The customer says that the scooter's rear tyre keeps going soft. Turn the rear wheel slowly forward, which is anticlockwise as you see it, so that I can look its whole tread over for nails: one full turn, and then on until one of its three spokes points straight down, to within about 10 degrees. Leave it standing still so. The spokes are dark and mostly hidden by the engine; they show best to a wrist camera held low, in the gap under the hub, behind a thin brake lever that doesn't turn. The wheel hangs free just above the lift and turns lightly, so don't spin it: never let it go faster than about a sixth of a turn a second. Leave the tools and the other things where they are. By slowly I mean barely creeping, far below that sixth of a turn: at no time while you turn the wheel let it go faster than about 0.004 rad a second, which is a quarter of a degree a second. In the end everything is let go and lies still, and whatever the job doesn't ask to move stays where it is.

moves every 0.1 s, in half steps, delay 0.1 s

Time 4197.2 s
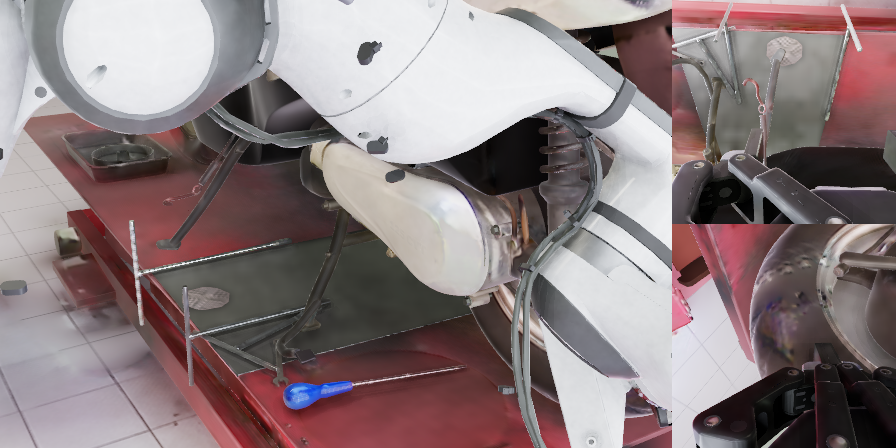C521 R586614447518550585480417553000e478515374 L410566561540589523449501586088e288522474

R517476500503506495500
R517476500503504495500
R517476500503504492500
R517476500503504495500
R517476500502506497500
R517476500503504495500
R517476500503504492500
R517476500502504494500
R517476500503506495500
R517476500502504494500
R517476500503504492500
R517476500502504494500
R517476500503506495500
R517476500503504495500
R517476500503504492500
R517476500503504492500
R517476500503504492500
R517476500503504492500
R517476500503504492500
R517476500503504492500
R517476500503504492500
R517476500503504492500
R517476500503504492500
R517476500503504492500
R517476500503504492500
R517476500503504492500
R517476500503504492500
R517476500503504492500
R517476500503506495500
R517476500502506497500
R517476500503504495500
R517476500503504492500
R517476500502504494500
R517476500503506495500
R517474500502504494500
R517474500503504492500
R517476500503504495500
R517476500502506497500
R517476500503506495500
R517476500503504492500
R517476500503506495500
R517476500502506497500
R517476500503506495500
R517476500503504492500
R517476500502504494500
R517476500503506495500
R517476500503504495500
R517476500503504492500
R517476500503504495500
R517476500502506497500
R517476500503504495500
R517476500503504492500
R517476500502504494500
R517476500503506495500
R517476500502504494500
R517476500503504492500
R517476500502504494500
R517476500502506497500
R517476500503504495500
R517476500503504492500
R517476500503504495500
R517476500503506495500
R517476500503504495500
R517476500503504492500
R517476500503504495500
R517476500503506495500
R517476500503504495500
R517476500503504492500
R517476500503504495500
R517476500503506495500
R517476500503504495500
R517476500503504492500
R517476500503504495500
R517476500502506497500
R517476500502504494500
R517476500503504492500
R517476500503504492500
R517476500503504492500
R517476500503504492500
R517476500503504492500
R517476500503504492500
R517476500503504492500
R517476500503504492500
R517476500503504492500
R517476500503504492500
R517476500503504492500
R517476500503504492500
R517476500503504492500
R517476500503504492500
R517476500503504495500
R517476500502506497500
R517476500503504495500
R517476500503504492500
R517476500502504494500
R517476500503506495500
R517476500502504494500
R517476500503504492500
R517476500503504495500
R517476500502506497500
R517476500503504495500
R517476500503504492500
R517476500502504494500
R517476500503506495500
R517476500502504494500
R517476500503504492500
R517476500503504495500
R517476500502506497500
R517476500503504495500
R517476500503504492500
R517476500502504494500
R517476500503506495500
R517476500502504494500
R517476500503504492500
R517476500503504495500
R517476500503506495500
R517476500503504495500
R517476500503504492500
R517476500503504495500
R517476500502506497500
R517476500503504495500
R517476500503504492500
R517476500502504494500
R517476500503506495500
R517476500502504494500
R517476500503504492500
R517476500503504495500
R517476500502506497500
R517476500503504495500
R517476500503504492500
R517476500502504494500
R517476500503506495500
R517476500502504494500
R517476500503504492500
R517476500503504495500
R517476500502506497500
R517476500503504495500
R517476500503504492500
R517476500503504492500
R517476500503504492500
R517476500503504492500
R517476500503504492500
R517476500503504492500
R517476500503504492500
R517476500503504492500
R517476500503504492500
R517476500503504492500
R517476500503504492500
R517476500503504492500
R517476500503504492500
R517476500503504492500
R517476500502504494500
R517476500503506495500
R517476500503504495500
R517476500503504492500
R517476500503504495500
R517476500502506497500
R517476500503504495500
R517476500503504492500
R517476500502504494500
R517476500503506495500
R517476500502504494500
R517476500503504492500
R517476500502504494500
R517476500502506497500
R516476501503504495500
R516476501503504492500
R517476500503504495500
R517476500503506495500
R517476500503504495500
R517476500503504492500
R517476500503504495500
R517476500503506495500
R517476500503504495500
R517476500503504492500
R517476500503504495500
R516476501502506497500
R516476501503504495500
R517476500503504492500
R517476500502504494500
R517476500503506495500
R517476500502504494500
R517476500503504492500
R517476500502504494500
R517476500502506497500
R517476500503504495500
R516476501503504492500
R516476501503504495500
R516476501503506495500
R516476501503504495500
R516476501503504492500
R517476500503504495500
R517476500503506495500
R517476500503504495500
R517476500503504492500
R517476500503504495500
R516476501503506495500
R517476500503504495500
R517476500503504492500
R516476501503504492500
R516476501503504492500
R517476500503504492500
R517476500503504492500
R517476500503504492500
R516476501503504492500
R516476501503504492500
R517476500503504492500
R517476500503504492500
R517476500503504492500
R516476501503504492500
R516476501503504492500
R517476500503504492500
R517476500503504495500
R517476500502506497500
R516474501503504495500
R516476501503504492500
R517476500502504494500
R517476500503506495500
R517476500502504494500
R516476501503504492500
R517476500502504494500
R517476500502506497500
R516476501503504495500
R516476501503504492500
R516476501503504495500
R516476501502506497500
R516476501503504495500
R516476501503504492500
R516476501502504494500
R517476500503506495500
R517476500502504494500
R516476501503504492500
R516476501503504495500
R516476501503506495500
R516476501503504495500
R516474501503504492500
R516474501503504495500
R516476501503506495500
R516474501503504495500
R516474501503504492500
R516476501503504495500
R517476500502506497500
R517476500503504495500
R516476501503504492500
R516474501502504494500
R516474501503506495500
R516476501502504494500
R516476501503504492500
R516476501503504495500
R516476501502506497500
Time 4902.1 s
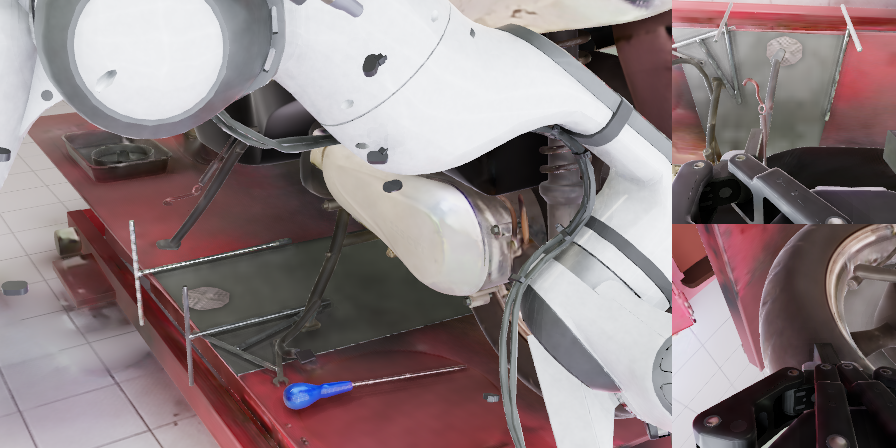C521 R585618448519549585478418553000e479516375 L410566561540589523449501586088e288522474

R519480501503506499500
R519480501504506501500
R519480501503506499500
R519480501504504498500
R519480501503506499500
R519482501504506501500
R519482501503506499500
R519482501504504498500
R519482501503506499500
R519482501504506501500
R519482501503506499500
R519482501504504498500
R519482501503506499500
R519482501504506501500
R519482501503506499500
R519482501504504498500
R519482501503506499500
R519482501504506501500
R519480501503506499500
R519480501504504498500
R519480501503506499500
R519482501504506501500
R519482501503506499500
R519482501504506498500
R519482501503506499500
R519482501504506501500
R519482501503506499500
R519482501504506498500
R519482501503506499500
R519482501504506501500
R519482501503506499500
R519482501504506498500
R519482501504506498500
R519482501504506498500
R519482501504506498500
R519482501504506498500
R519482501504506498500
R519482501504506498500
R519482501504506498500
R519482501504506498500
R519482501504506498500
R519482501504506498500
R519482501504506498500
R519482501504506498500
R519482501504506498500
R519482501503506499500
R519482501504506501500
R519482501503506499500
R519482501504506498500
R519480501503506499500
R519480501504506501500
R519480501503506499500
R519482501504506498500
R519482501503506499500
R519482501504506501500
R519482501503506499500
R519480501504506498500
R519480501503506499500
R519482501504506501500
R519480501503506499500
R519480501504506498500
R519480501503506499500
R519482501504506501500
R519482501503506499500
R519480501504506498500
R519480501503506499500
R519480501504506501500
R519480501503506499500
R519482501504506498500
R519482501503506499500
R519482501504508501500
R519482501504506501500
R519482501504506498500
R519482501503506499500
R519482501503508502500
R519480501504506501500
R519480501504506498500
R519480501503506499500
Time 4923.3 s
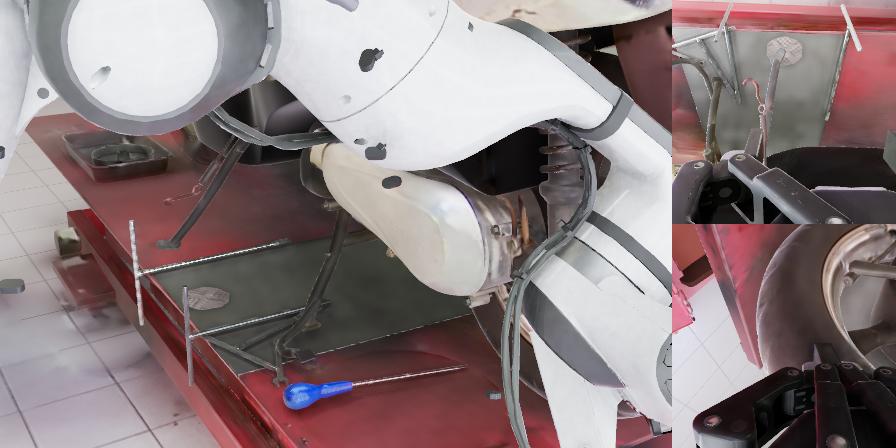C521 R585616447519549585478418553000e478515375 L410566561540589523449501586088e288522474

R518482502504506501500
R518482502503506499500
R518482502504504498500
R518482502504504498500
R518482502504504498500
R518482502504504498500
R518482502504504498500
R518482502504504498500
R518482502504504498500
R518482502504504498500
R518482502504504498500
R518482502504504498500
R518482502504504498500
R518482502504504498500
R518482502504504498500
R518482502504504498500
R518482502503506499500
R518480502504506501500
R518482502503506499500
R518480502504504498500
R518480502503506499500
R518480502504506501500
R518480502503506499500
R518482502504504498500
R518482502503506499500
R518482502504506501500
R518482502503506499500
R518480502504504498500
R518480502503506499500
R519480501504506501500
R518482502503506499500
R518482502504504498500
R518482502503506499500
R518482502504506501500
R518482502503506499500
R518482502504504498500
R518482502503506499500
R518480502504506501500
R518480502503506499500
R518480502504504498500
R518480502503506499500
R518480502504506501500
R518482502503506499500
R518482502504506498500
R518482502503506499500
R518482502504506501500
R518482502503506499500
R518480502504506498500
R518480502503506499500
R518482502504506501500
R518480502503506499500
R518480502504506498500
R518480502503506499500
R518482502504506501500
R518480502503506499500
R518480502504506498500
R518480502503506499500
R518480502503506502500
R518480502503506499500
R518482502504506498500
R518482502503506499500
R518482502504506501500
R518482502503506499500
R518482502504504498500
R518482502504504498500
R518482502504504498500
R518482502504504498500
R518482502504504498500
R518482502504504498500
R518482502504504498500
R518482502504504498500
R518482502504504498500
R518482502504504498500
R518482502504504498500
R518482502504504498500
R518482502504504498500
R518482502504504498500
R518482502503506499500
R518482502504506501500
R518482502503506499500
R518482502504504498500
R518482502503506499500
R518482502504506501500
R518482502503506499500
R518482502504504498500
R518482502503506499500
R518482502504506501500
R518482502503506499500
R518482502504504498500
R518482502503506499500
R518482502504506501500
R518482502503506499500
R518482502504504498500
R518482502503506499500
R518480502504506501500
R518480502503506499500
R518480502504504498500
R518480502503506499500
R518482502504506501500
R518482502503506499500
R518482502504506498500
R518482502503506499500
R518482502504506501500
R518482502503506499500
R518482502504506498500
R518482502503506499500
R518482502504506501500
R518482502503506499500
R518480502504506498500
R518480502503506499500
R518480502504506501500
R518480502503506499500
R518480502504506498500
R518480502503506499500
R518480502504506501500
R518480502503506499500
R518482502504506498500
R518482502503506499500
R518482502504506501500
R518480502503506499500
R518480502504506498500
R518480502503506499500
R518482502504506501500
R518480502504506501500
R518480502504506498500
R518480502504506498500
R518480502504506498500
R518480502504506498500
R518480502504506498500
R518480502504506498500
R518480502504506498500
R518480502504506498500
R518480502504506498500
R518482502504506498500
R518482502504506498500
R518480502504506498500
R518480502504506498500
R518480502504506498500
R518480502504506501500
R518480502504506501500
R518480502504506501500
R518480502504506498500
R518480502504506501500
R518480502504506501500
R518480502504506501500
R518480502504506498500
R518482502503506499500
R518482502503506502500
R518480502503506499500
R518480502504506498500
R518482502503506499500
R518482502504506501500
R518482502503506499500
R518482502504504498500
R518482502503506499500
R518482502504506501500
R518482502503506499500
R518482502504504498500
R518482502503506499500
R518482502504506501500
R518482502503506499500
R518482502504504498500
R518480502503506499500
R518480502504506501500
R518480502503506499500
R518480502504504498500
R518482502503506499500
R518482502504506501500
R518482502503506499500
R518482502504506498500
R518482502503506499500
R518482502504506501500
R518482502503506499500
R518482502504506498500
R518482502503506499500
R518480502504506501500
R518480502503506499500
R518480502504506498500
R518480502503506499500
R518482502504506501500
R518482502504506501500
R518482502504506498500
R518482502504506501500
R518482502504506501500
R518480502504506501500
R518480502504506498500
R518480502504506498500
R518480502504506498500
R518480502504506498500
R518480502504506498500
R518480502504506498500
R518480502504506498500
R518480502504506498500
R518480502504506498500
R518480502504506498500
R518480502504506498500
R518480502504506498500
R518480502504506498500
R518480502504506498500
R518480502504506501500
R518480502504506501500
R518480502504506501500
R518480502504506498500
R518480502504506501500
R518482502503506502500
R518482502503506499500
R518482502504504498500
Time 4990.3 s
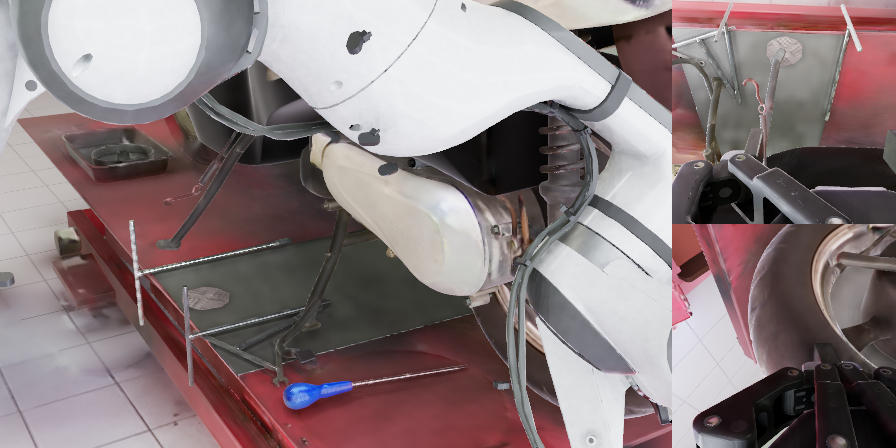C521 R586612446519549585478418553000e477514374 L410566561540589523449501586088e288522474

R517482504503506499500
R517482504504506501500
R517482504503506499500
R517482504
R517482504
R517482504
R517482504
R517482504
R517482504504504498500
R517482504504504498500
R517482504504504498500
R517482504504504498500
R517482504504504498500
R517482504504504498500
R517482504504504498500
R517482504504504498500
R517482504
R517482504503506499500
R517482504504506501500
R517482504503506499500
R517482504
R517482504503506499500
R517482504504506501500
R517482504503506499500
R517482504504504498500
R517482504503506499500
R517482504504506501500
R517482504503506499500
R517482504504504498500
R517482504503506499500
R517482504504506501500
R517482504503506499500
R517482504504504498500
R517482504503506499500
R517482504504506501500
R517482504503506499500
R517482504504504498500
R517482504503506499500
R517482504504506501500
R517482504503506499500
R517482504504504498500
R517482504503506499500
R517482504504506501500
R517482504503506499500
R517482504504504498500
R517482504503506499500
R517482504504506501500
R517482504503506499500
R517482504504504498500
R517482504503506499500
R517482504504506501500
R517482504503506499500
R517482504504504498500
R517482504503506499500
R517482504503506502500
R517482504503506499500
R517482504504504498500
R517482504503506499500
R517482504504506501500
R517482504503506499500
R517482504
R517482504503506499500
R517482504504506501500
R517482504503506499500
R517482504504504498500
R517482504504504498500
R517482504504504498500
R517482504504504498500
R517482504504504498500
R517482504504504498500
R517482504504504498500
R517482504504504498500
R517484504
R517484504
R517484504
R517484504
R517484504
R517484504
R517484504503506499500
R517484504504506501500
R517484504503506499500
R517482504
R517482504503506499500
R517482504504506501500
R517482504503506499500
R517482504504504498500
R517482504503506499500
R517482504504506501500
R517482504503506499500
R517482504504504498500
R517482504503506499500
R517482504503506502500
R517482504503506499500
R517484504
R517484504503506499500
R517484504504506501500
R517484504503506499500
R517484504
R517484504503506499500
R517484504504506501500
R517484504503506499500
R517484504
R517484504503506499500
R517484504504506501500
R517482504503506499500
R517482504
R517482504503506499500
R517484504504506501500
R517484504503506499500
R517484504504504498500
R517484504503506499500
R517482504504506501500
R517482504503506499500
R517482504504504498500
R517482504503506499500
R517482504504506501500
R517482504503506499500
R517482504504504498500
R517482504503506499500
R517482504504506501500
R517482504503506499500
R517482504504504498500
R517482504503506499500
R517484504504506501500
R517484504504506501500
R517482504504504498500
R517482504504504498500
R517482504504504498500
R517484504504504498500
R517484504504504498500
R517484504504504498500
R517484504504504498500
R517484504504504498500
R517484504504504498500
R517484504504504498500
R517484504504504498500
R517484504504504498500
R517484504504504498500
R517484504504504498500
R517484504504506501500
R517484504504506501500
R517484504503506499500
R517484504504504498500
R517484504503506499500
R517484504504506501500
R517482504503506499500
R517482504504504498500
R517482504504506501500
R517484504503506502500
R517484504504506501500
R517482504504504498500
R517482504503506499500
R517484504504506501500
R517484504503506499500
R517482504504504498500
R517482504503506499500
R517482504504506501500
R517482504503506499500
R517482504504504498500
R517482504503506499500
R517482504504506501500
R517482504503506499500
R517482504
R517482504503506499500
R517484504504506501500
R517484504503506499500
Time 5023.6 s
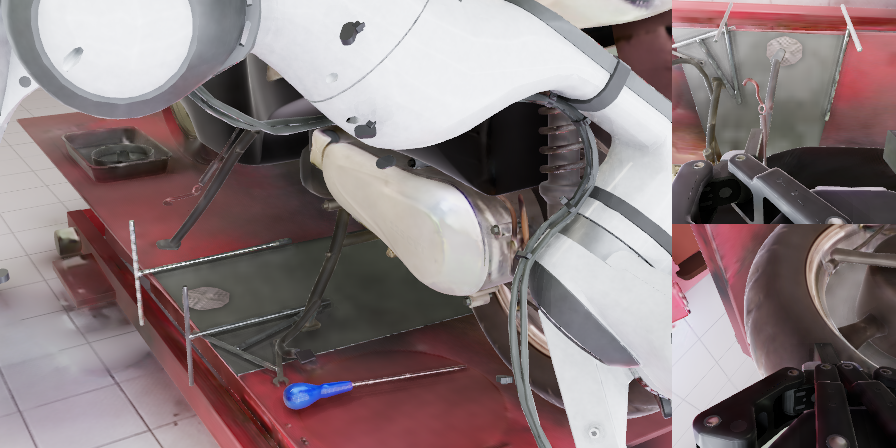C521 R586610445519549585478418553000e476513374 L410566561540589523449501586088e288522474

R517484504504504498500
R517484504503506499500
R517484504504506501500
R517484504503506499500
R517482504504504498500
R517482504503506499500
R517482504504506501500
R517484504503506499500
R517484504
R517484504503506499500
R517484504504506501500
R517484504503506499500
R517484504
R517482504503506499500
R517482504504506501500
R517482504503506499500
R517484504
R517484504503506499500
R517484504504506501500
R517484504503506499500
R517484504
R517482504503506499500
R517482504504506501500
R517484504503506499500
R517484504
R517484504503506499500
R517484504504506501500
R517482504503506499500
R517482504
R517482504503506499500
R517484504503506502500
R517484504504506501500
R515484506504504498500
R515484506503506499500
R517484504504506501500
R517484504503506499500
R515484506504504498500
R515484506
R517484504
R515484506
R515484506
R515484506
R515484506
R515484506
R517484504
R515484506
R515484506
R515484506
R515484506
R517484504
R515484506503506499500
R515484506504506501500
R515484506503506499500
R517484504504504498500
R517484504503506499500
R515484506504506501500
R517484504503506499500
R517482504504504498500
R517484504503506499500
R517484504504506501500
R517484504503506499500
R517482504504504498500
R517482504503506499500
R517484504504506501500
R517484504503506499500
R515484506
R515484506503506499500
R515484506504506501500
R515484506503506499500
R515484506
R515482506503506499500
R517482504504506501500
R517482504503506499500
R517482504
R517482504503506499500
R515484506504506501500
R515484506504506501500
R515484506504504498500
R515484506504506501500
R515484506503506502500
R515484506504506501500
R515484506504504498500
R515484506503506499500
R515484506504506501500
R515484506503506499500
R515484506504504498500
R515484506503506499500
R517484504504506501500
R517484504503506499500
R517482504504504498500
R517482504503506499500
R515484506504506501500
R515484506503506499500
R515484506504504498500
R515484506503506499500
R515484506504506501500
R515484506503506499500
R515484506504504498500
R515484506
R515484506
R515484506
R515484506
R515484506
R515484506
R515484506
R515484506
R515484506
R515484506
R515484506
R515484506
R515484506
R515484506503506499500
R515482506504506501500
R515484506503506499500
R515482506504504498500
R515482506503506499500
R515482506504506501500
R515482506503506499500
R517482504504504498500
R517482504503506499500
R515484506504506501500
R515484506503506499500
R515484506
R515484506503506499500
R515484506504506501500
R515484506503506499500
R515484506
R515484506503506499500
R515484506504506501500
R515484506503506499500
R515484506
R515484506503506499500
R515484506504506501500
R515482506503506499500
R517482504
R517482504503506499500
R515484506504506501500
R515484506504506501500
R515484506504504498500
R515484506504506501500
R515484506503506502500
R515484506504506501500
R515484506504504498500
R515484506503506499500
R515484506504506501500
R515484506503506499500
R515484506504504498500
R515484506503506499500
R515484506504506501500
R515484506503506499500
R515482506504504498500
R515482506503506499500
R515482506504506501500
R515484506503506499500
R515484506504504498500
R515484506503506499500
R515482506504506501500
R515482506503506499500
R515482506504504498500
R515484506
R515484506
R515484506
R515484506
R515484506
R515484506
R515484506
R515484506
R515484506
R515484506
R515484506
R515484506
R515484506
R515484506503506499500
R515484506504506501500
R515484506503506499500
R515484506504504498500
R515484506503506499500
R515484506504506501500
R515482506503506499500
R515482506504504498500
R515482506503506499500
R515484506504506501500
R515484506503506499500
R515484506
R515484506504506501500
R515484506504506501500
R515484506504506501500
R515484506504504498500
R515482506504506501500
R515482506504506501500
R515482506504506501500
R515482506504504498500
R515482506504506501500
R515482506504506501500
R515482506503506499500
R515482506
R515482506504506501500
R515484506503506502500
R515484506504506501500
R515484506504504498500
R515484506503506499500
R515484506504506501500
R515484506503506499500
R515484506504504498500
R515484506503506499500
R515484506504506501500
R515482506503506499500
R515482506504504498500
R515482506503506499500
R515484506504506501500
R515484506503506499500
R515484506504504498500
R515484506503506499500
R515484506504506501500
R515484506503506499500
R515484506504504498500
R515484506503506499500
R515482506504506501500
R515484506503506499500
R515484506504504498500
R515484506
R515484506
R515484506
R515484506
R515484506
R515484506
R515484506
R515484506
R515484506
R515484506
R515484506
R515484506
R515484506
R515482506503506499500
R515482506504506501500
R515482506503506499500
R515484506504504498500
R515484506503506499500
R515484506504506501500
R515484506503506499500
R515482506504504498500
R515482506503506499500
R515482506504506501500
R515484506503506499500
R515484506504504498500
R515484506503506499500
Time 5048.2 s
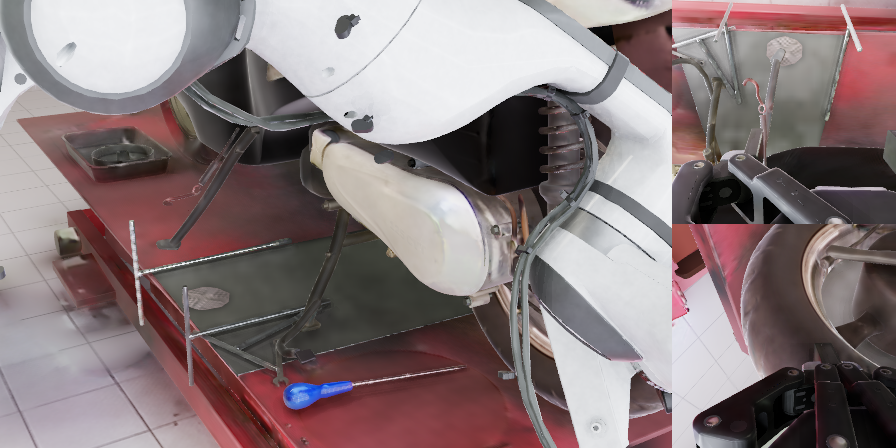C521 R586609445520549585478418553000e475512373 L410566561540589523449501586088e288522474

R515484506504506501500
R515484506503506499500
R515484506504504498500
R515484506503506499500
R515482506504506501500
R515482506503506499500
R515482506
R515482506503506499500
R515484506503506502500
R515484506504506501500
R515484506504504498500
R515484506503506499500
R515484506504506501500
R515484506503506499500
R515484506504504498500
R515484506503506499500
R515484506504506501500
R515484506503506499500
R515484506504504498500
R515484506503506499500
R515484506504506501500
R515484506503506499500
R515484506504504498500
R515484506503506499500
R515484506504506501500
R515484506503506499500
R515482506504504498500
R515484506503506499500
R515484506504506501500
R515484506503506499500
R515482506504504498500
R515482506503506499500
R515482506504506501500
R515484506503506499500
R515484506504504498500
R515484506
R515484506
R515484506
R515484506
R515484506
R515484506
R515484506
R515484506
R515484506
R515484506
R515484506
R515484506
R515484506
R515484506503506499500
R515484506504506501500
R515484506503506499500
R515484506504504498500
R515484506503506499500
R515484506504506501500
R515484506503506499500
R515482506504504498500
R515482506503506499500
R515484506504506501500
R515484506503506499500
R515484506504504498500
R515484506503506499500
R515484506503506502500
R515484506503506499500
R515484506504504498500
R515484506503504499500
R515484506504506501500
R515484506503504499500
R515484506
R515484506503504499500
R515484506504506501500
R515484506503506499500
R515484506504504498500
R515484506503506499500
R515484506504506501500
R515484506503506499500
R515484506504504498500
R515484506503506499500
R515484506504506501500
R515484506503506499500
R515484506504504498500
R515484506503506499500
R515484506504506501500
R515484506503506499500
R515484506504504498500
R515484506503506499500
R515484506504506501500
R515484506503506499500
R515484506504504498500
R515484506503506499500
R515484506504506501500
R515484506503506499500
R515484506504504498500
R515482506503506499500
R515482506504506501500
R515482506503506499500
R515484506504504498500
R515484506
R515484506
R515484506
R515484506
R515484506
R515484506
R515484506
R515484506
R515484506
R515484506
R515484506
R515484506
R515484506
R515484506504506501500
R515484506503506502500
R515484506504506501500
R515484506504504498500
R515484506503504499500
R515484506504506501500
R515484506503504499500
R515484506
R515484506503504499500
R515484506504506501500
R515484506503506499500
R515484506504504498500
R515484506504506501500
R515484506504506501500
R515484506504506501500
R515484506504504498500
R515484506504506501500
R515484506504506501500
R515484506504506501500
R515484506504504498500
R515484506504506501500
R515484506504506501500
R515484506504506501500
R515484506504504498500
R515484506504506501500
R515484506504506501500
R515484506504506501500
R515484506504504498500
R515484506504506501500
R515484506504506501500
R515484506504506501500
R515484506504504498500
R515484506504506501500
R515484506504506501500
R515484506504506501500
R515484506504504498500
R515484506504506501500
R515484506504506501500
R515482506504506501500
R515482506504504498500
R515482506504506501500
R515482506504506501500
R515484506503506499500
R515484506504504498500
R515484506503506499500
R515484506503506502500
R515484506503506499500
R515484506504504498500
R515484506
R515484506
R515484506
R515484506
R515484506
R515484506
R515484506
R515484506
R515484506
R515484506
R515484506
R515484506
R515484506
R515484506503504499500
R515484506504506501500
R515484506503504499500
R515484506
R515484506503504499500
R515484506504506501500
R515484506504506501500
R515484506504504498500
R515484506504506501500
R515486506503506502500
R515484506504506501500
R515484506504504498500
R515484506503504499500
R515484506504506501500
R515484506503504499500
R515486506
R515484506503504499500
R515486506504506501500
R515486506503504499500
R515486506
R515486506504506501500
R515486506504506501500
R515486506504506501500
R515486506504504498500
R515486506504506501500
R515486506504506501500
R515486506504506501500
R515486506504504498500
R515484506504506501500
R515484506504506501500
R515484506504506501500
R515484506504504498500
R515484506504506501500
R515484506504506501500
R515484506504506501500
R515484506504504498500
R515484506504506501500
R515484506504506501500
R515484506504506501500
R515484506504504498500
R515484506504506501500
R515484506504506501500
R515484506504506501500
R515484506504504498500
R515484506504506501500
R515484506504506501500
R515484506504506501500
R515484506504504498500
R515484506
R515484506
R515484506
R515484506
R515484506
R515484506
R515484506
R515484506
R515484506
R515484506
R515484506
R515484506
R515484506
R515484506504506501500
R515484506504506501500
R515484506504506501500
R515484506504504498500
R515484506504506501500
R515484506504506501500
R515484506504506501500
R515484506504504498500
R515484506504506501500
R515484506504506501500
R515484506504506501500
R515484506504504498500
R515484506504506501500
R515484506504506501500
R515484506504506501500
R515484506504504498500
R515482506504506501500
R515482506504506501500
R515484506504506501500
R515484506504504498500
R515484506503506499500
R515484506503506502500
R515484506504506501500
